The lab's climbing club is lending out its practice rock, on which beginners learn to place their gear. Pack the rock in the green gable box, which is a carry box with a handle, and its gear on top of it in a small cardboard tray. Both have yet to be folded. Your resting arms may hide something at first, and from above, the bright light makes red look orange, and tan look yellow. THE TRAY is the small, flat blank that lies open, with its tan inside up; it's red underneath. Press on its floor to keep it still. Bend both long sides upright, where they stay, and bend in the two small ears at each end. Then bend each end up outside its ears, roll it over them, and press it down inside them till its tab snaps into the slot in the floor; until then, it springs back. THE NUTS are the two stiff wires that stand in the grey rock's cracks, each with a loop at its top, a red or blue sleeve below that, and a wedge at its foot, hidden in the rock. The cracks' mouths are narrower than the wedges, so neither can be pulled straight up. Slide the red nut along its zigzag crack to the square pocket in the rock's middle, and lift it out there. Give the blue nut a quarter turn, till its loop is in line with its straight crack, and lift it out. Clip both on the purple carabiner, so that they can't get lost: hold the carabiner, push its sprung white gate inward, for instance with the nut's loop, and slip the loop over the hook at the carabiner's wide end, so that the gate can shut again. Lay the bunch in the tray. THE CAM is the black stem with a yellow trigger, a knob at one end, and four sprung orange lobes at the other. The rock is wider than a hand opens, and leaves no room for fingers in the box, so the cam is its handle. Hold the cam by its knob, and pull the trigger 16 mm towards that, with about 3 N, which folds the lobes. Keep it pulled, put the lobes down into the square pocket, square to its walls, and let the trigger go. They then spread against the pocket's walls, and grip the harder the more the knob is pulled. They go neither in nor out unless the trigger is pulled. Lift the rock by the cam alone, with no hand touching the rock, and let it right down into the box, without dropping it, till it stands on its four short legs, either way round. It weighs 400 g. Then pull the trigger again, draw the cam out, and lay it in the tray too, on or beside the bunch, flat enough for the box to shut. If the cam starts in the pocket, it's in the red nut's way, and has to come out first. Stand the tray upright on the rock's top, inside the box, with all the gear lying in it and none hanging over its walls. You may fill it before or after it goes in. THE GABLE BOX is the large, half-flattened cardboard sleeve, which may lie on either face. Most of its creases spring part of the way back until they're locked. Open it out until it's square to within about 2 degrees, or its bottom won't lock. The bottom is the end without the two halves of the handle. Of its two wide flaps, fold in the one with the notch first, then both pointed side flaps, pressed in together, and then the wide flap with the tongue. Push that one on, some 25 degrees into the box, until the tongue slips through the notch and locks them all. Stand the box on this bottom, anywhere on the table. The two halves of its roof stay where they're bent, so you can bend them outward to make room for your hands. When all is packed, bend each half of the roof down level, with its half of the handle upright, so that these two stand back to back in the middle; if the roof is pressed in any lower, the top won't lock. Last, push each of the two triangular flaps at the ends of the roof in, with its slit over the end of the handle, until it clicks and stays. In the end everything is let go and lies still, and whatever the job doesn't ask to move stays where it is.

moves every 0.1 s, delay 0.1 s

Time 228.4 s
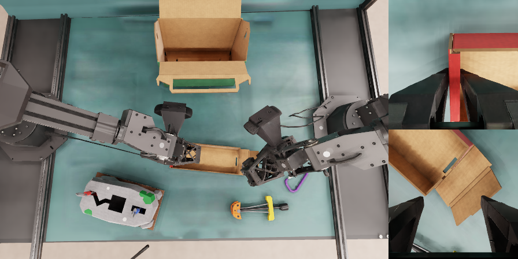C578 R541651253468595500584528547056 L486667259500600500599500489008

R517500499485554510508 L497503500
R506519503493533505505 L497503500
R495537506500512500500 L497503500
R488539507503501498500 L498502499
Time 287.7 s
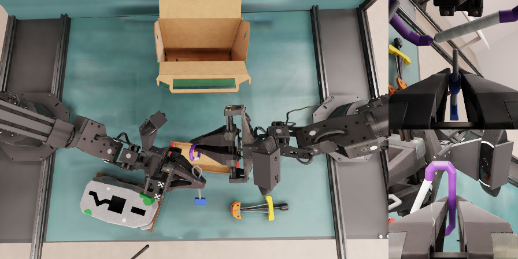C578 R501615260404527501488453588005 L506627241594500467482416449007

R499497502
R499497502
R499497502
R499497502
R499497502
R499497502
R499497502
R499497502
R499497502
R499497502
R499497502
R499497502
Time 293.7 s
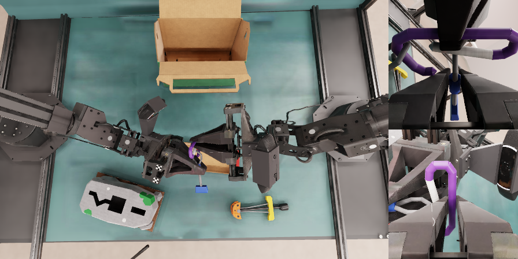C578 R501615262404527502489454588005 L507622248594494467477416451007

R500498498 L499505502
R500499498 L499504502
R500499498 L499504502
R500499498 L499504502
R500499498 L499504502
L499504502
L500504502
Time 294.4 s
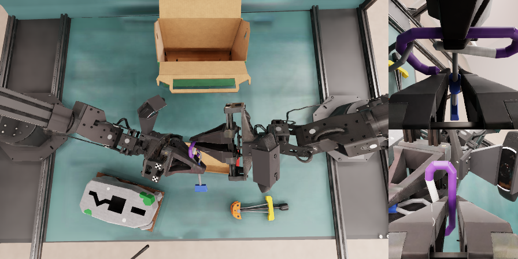C578 R500615262404527502489454588005 L506623249594494466477416451007

L500503501
hold
L500503500
L500503500
L500503500
L500503500
L500503500
hold
L503507501
L504512502500500501493
L505514502
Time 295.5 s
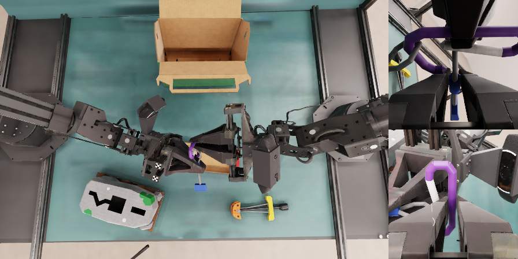C578 R500615261404526501489454588005 L506624249594495467478416450007

L505512502
L505509500
L504505498
L504505498
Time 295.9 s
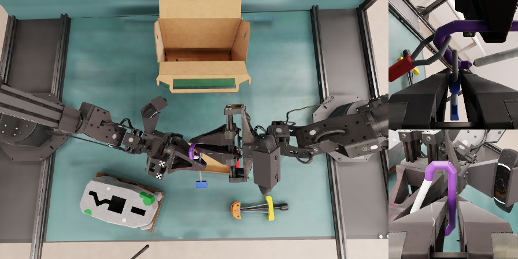C578 R501615261404526501488454588005 L507628250594496467479416450007

R500500502 L504506499
L502504498
L499502496
L500503496
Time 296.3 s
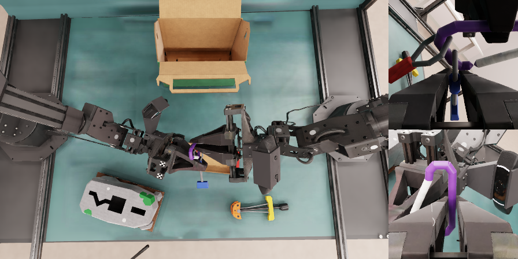C578 R501615261404527501488454588005 L508628250594494467478416451007

L500503497
R499499502 L500502497
L500502497
L500502497
L500502497
L500502497
L500502497
L500503494
L501504492
L501505490
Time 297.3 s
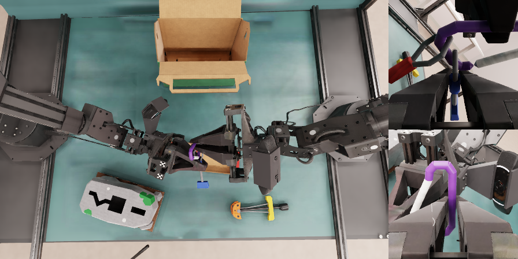C578 R501615261404527501488454588005 L508628250595494468478416450007

L501507489
L500507489
L500507487
L500506488
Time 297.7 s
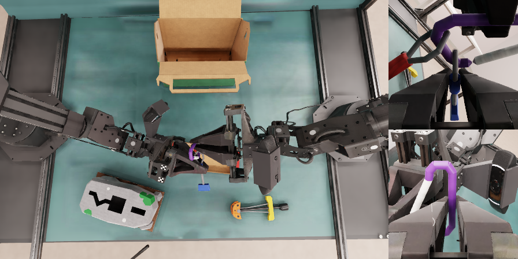C578 R501615261404527501488454588005 L508629249595494469478416450007

L500500500500500500493
L500500500
L499500499
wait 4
R500502503 L500498499500500500514
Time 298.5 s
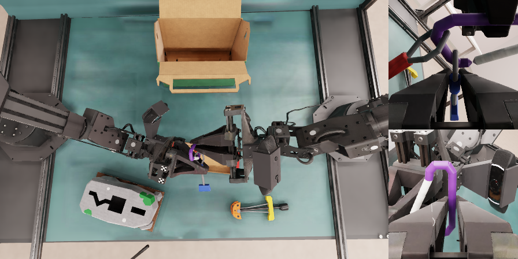C578 R501615260404527501488454588005 L508629249595494469478416450007

R501504504501501499496 L499498500500500500507
R502505502 L499498499500500499530
R503506495 L499497499500501499524
R503506491500497498496 L499497499500501499516
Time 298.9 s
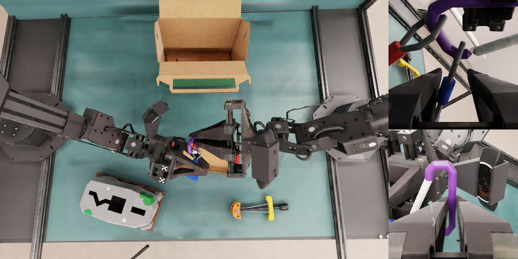C578 R500614264403526504491454588005 L509629249595495470479416450030

R503506491501497498496 L499498499
R503506491500497498496 L499498499
R503506491500497498496 L499498499
R503507492500497498496 L499497499
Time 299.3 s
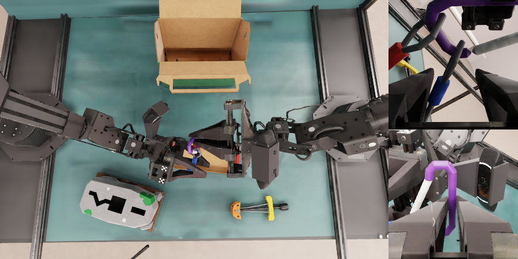C578 R500614264403525504491453588005 L508629248595495469479416450039

R503507492500498498496 L487499504
R503507492500498497496 L475499510
R504508491500497497496 L457498514501500500500
R503507490500497497496 L445498517502500502500
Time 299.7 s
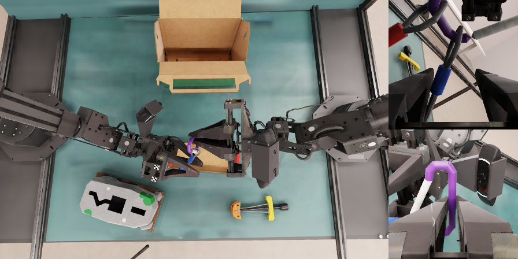C578 R500614264403525504491454588005 L503630250595495468479416450039

R503507491501497498496 L445491506508505507508
R503507491500497498496 L449487495514510511508
R520511489499500496496 L456485486520512512508
R536515489497502494496 L461488481524512512505
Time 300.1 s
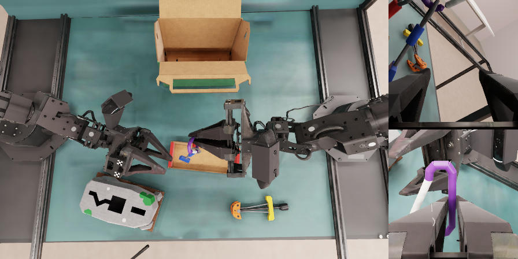C578 R500614264403525504492453588005 L485626251592507461482420442047

R546520484495503493496 L464486479526511511507
R547524482495503492496 L466483476526510510505
R543535484496503491496 L465481475526509510506
R539545486496503489497 L463479474526508511500
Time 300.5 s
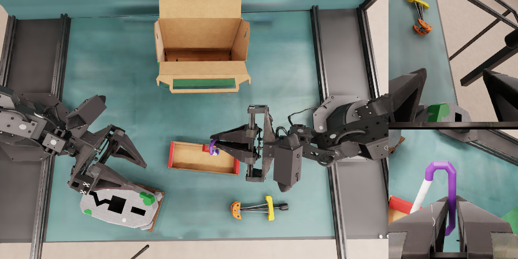C578 R513618263405530510497459591005 L471620244584531456482439423055

R526537489498501491497 L461480474527507511507
R514524491500499494497 L460482474527508511505
R508527494495493492497 L465487477528508509507
R506534495490489490497 L469492478530508507505
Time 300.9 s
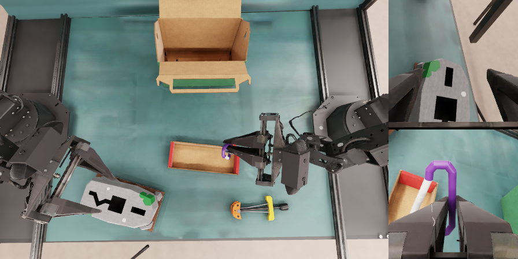C578 R520625261407535513498463593005 L456614235574555462480464409062

R501538497489488485497 L473491482530507502506
R496537496491489482497 L474490483530507499500
R490536494492490478497 L485492489519504498500
R484532493493492478496 L496495494509501499500
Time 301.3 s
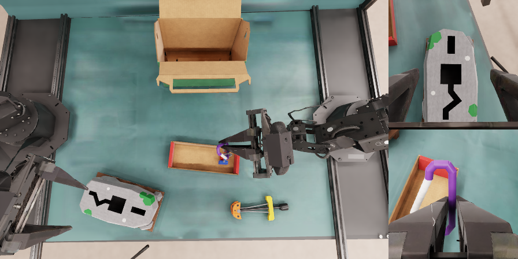C578 R518634263413548498487479597005 L444611229570568475470496405068

R482531494493493476496 L504497498503499500500
R482531494492493474496 L504499498
R485532493492494476496 L504500498
R487531492493494478496 L504499498
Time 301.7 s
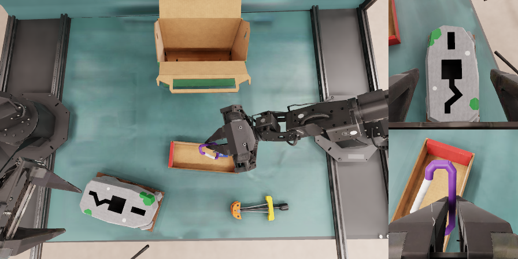C578 R509642264427568489478493597005 L443610229570568478469500405068

R491535490495493477496 L504499498
R496538490497493475496 L504499498
R498536489501493475496 L505499497
R497530487505493477496 L504499497
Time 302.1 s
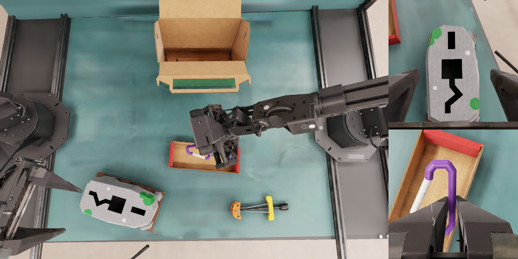C578 R504651264446582482475505597005 L443610229569568478470500405068

R500526488510494479496 L505500498
R501523488514495481496 L505499498
R503522486517495483496 L505499498
R503519488519496485496 L504499497
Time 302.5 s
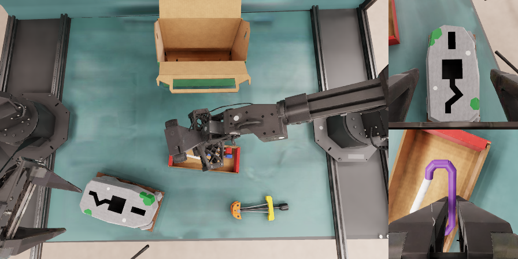C578 R501659264466594491475501597005 L443610229569568478470500405068

R505513490513496490496 L504499497
R506507490507496495496 L504499497
R506503491503497497496 L504499497
R507503491501497497496 L504499497
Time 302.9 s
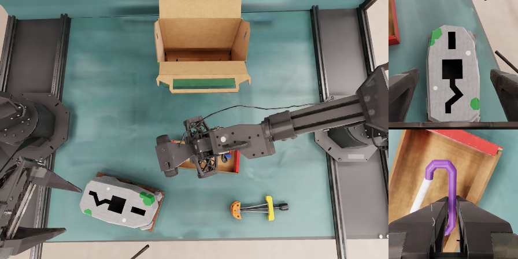C578 R500663263474597503474490596005 L443610229569568478470500405068

R507503491501498497496 L504499497
R507503491501498497496 L503499498
R506503490500497497514 L503499499
R505503488500497498513
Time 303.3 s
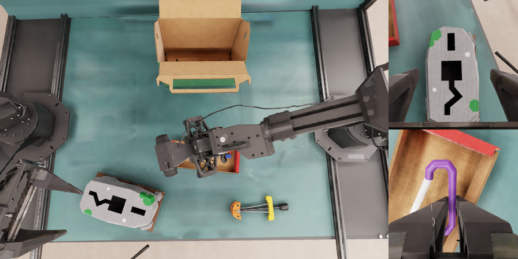C578 R500663263474597503474490596006 L444610228569569478470500405068

R505503489500497498510 L501498502
R506503489501497498500 L499498504499499499500
R507503490501497497500 L499498503
R507503489501497497500 L500498502
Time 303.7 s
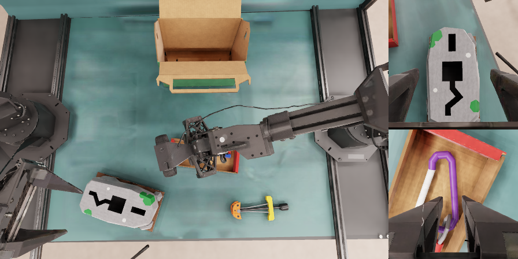C578 R499663263474597503474490596017 L444610229570568478470500405068

R507503489500497497500
R507503489500497497500
R507503489501497497500
R507503490501497497500
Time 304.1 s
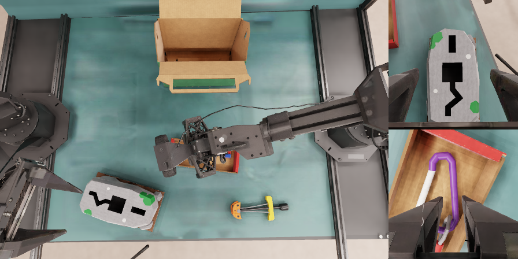C578 R499663263474597503474490596017 L444609229570568478471500404068

R507503490501497497500
R508503489500497497500
R508502489500497498500
R508502489501497498500 L499502501
R508502490501497497500 L499502501
R508503490500497497500
R508502489500497497500
R508502489501497497500
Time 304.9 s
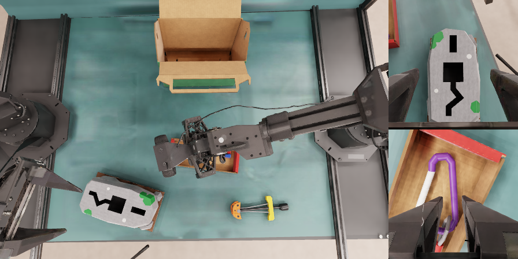C578 R499663263474597503474490596017 L444609229570568478471500404068

R508502490501497498500
R508503489501497497500
R508502489500497498500
R508503490500497497500
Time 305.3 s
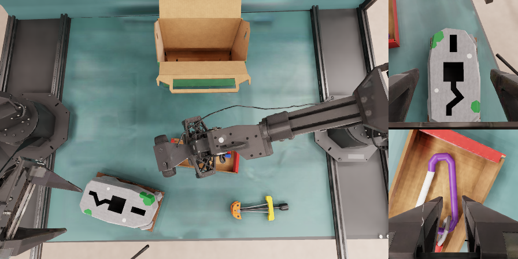C578 R499663263474597503474490596017 L444609229570568479471500404068

R508502489500497497500
R508502489501497497500
R508502490501497498500
R508502489501497498500
R508502489500497497500
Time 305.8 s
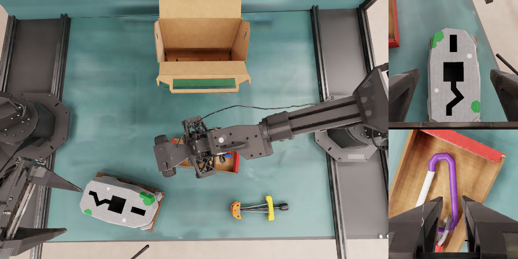C578 R499663263474597503474490596017 L444609229570568479471500404068

R509503489500497497500
R508502490500497497500
R508502490501497497500
R508502490501497497500
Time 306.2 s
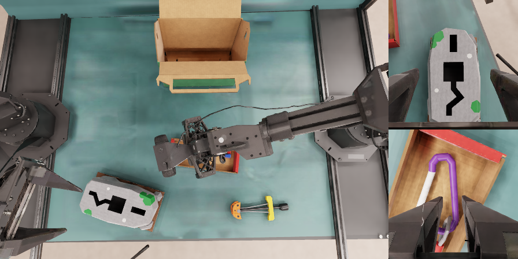C578 R499663263474597503474490596017 L444609229570568479471500404068

R515480483502492497500
R522458475503487496500
R536450469508475498505
R547456467512464499505
R555473467515457499506
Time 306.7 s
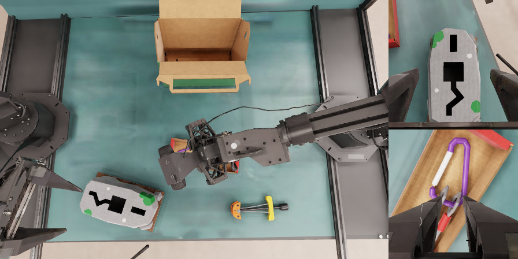C578 R505651258475597505458485589020 L444609229570568479471500404068

R558485469516456499500
R557494472516456499500
R555498473517455499500
R553502476517455498505
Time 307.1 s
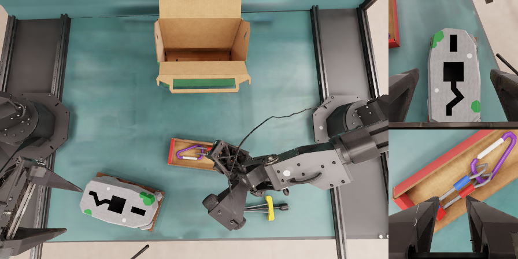C578 R521645249470595508420470553025 L444610229570568479471500404068

R553505476517455498505
R552507478517455498505
R552510479518455498500
R550512480518455498500
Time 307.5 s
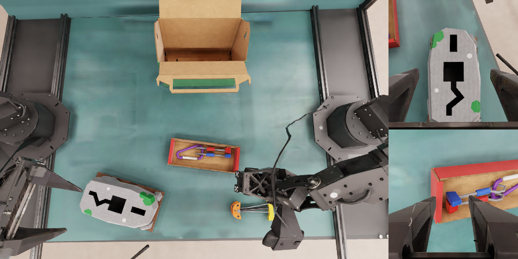C578 R536645241465593508406465499031 L444610229570568479471500404068

R549513481518455498500
R548514483519455499506
R548516485519456499506
R547517486520456499506
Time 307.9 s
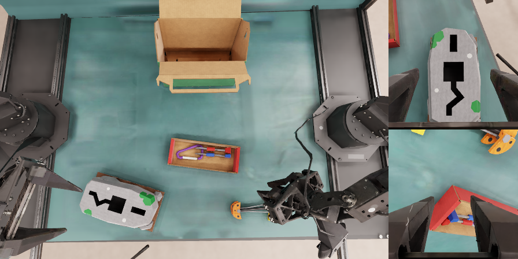C578 R550647234460591506422469445035 L444610229570568479471500404068

R546517487520455500500
R545520488521455500500
R545522489522455500500
R543522490522456500505
